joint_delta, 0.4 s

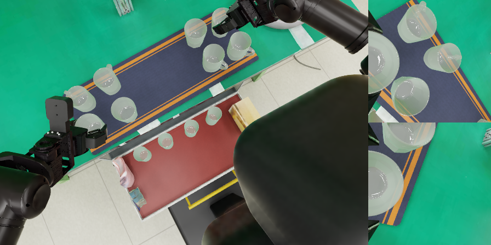R joints -35 -43 43 -84 -52 54 0, 559 -260 65, 51 25 -82, 43 -90 0, 95. L joints -10 79 -32 -122 72 43 6, 401 293 122, 47 -32 -82, -56 -83 0, 80. Camera 156 105 828, 17 -9 -98, -47 -89 0

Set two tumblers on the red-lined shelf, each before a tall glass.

R497508509517511485508472 L500500500500500500500487
